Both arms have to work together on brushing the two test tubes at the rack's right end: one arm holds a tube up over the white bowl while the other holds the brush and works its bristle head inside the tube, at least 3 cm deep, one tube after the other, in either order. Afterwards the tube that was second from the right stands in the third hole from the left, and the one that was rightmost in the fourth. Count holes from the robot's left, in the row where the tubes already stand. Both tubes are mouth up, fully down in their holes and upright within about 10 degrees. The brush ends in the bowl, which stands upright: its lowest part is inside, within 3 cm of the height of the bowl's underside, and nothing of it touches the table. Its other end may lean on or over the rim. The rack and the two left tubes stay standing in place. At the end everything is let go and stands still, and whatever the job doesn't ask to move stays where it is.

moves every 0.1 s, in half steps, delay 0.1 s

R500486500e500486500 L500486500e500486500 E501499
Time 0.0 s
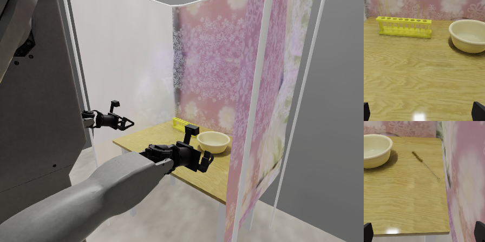C520 R520584393564534569574499433089e410576278 L429583476564532570574500432089e327576354 E500547

R507474496e503472500 L500470500e500472500
R507462496e503460500 L500458500e500460500
R504456499e503456500 L500454500e500456500
R501456499e500454500 L499454501e500454500
R501456499e500454500 L499454501e500454500
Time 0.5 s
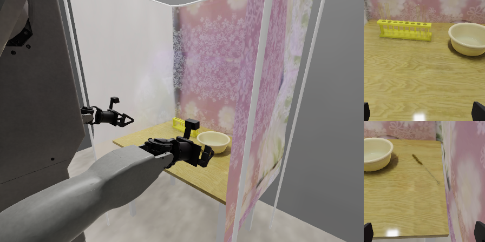C520 R520578393564534569574499433089e410570278 L429577476564532570574500432089e327571354 E500547

R501454499e500454500 L500454500e500454500
R501454499e500454500 L500454500e500454500
R501454499e500454500 L499454501e500454500
R501454499e500454500 L499454501e500454500
R500468500e500468500 L500468500e500468500
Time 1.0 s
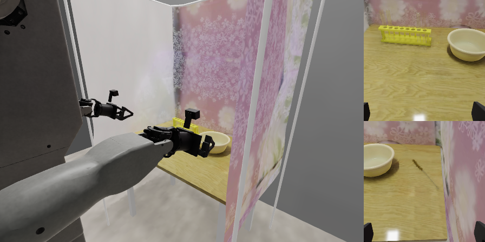C520 R520569393564534569574499433089e410563278 L429568476564532570574500432089e327563354 E500547

R500482500e500482500 L500482500e500482500
R500492500e501492499 L500494500e500492500
R500496500e501496499 L499496501e500496500
Re500496500 Le500496500
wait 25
B504502501
B509503501
B513505500
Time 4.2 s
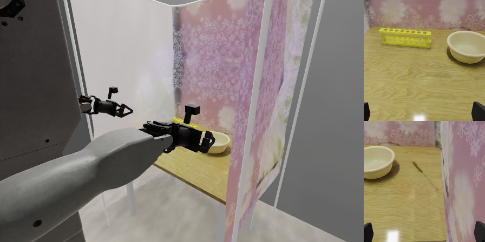C520 R520567393564534569574499433089e410560279 L430566476564532570574500432089e327560354 E500547

B517506500
B518507500
B518507500
B518507500
R500496500 B518507500
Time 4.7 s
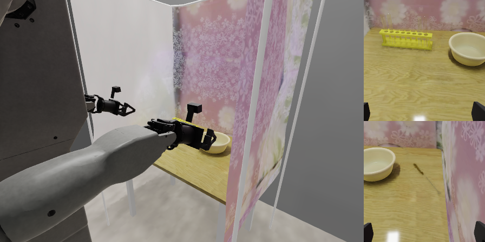C520 R523567398564534569574499433089e412560284 L432566481564532570574500432089e329560359 E500547

B518508500
B519508500
B519508500
B519507500
B518507500
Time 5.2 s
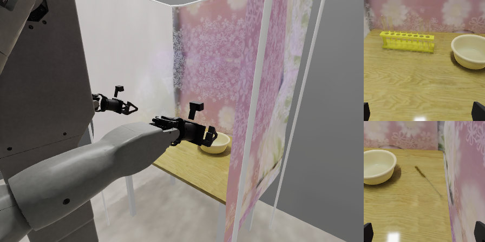C520 R525567404564534569574499433089e414560289 L434566487564532570574500432089e331560365 E500547

B518507500
R501496499 B518507500
B518508500
B518508500
B518508500
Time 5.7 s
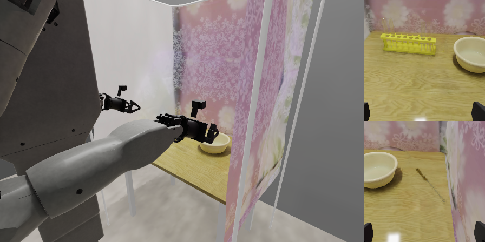C520 R527567410564534569574499433089e417560296 L436566493564532570574500432089e333560371 E500547

B518507500
B519507500
B519507500
B519507500
B518508500
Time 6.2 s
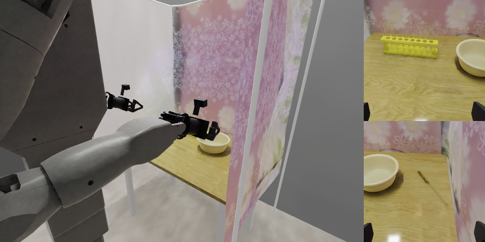C520 R529567415564534569574499433089e419560301 L438566498564532570574500432089e335560376 E500547

B518508500
B518508500
B518507500
B518507500
B518507500
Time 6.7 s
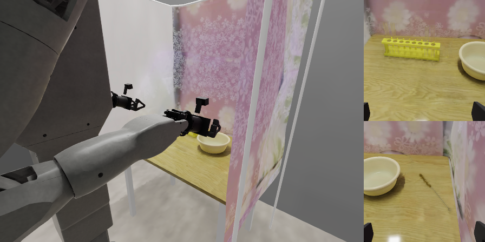C520 R531567421564534569574499433089e421560306 L440566504564532570574500432089e337560382 E500547

B518507500
B518508500
B519508500
B519508500
B519507500
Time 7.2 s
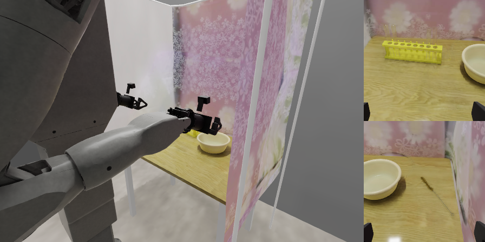C520 R533567427564534569574499433089e423560312 L442566510564532570574500432089e339560387 E500547

B518507500
B518507500
B518507500
B518508500
B518508500
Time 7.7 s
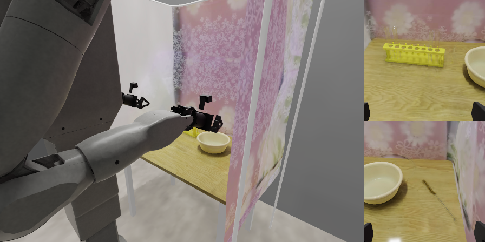C520 R536567432564534569574499433089e425560318 L444566515564532570574500432089e342560393 E500547

B518508500
B518507500
B519507500
R499496501 B519507500
B519507500
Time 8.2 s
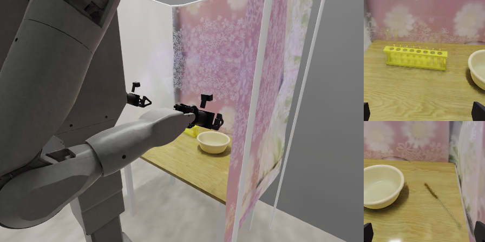C520 R538567438564534569574499433089e427560323 L447566521564532570574500432089e344560399 E500547

B518508500
B518508500
B518508500
B518507500
B518507500
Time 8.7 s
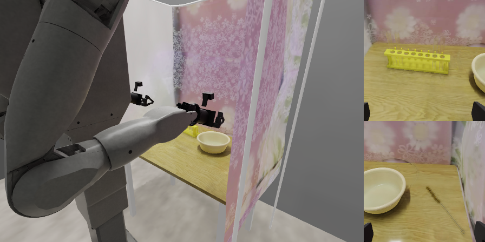C520 R540567444564534569574499433089e429560329 L449566527564532570574500432089e346560404 E500547

B518507500
B518507500
B519508500
B519508500
B519508500
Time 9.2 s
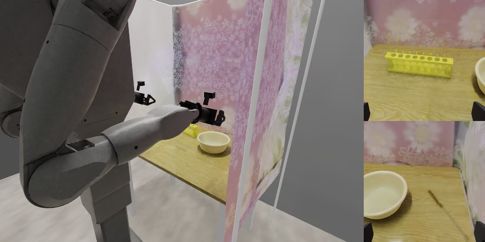C520 R542567449564534569574499433089e431560335 L451566532564532570574500432089e348560410 E500547

B518508500
B518507500
B518507500
B518507500
B518507500
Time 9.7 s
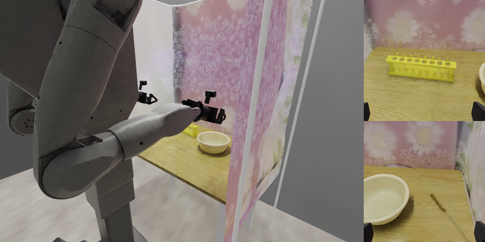C520 R544567455564534569574499433089e433560340 L453566538564532570574500432089e350560416 E500547

B518507500
B514506500
B509504500
B505503500
hold
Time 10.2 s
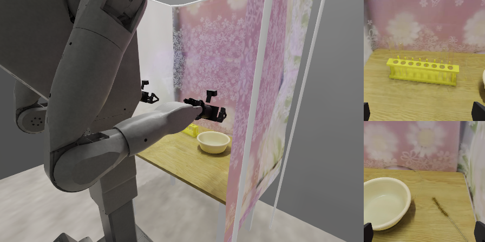C520 R546567459564534569574499433089e435560344 L455566542564532570574500432089e352560420 E500547

hold
hold
hold
R507504502500500500460 L507502505500500500460
R511512503500500500460 L512508508500500500460
R521528508499498501466 L525516516500502500460
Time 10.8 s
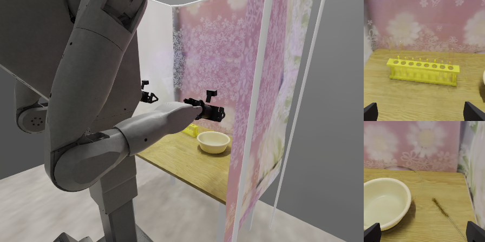C520 R546568460564534569574499433054e436560345 L455567543564532570574500432054e353561422 E500547

R532540512499498501487 L534522520500502500477
R546554515497498503500 L548530530500504500493
R551564519497496503500 L556536536e528518558
R561578523497496503500 L566546543500504500500e536520567
R568586522497496503500 L568550549501506501500
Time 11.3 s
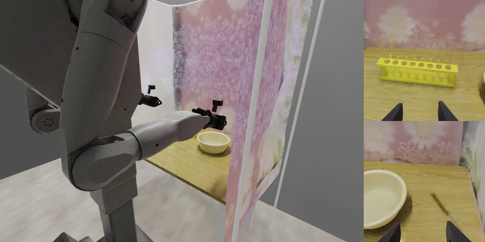C520 R556584463561537570576499435040e445563350 L467578549566533567571500430031e360565430 E500547

R571590525497496503500 L571552552
R571586525497494503500 L573550552501506499500
R572586524497494503500 L578550548501506499500
R574586525497496503500 L575550551500506500500
R574586525496496504500 L574550550
